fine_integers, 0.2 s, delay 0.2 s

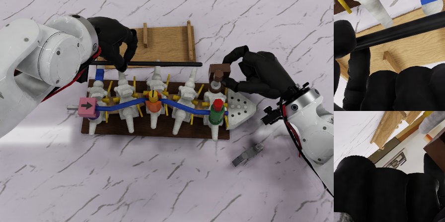R 472 -116 88, 3 99 -14, -100 3 -3, 17, tips -11 -129 205, -5 -150 197, -24 -125 103, -9 -127 94, 10 -120 89. L 490 93 100, -30 -50 -82, 94 -2 -33, 7, tips 5 153 188, 5 157 181, -15 136 94, 0 135 82, 16 126 79. Camera 151 -2 700, 35 2 -93, 0 -100 -2
47170,-11648,8810,-12987,13057,10999,1717,-1099,-12901,20526,-495,-14993,19721,-2420,-12491,10320,-862,-12689,9400,977,-12007,8926,49007,9318,10001,19612,21076,-8971,676,490,15302,18845,516,15702,18122,-1483,13573,9395,27,13548,8241,1593,12650,7939

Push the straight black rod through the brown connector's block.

47150,-11661,8800,-12989,13054,11002,0,-1136,-12912,20529,-517,-15040,19753,-2423,-12493,10318,-864,-12691,9399,974,-12009,8922,47962,9150,9943,19641,21034,-8991,0,480,15286,18861,513,15713,18130,-1487,13577,9392,25,13551,8239,1590,12652,7936
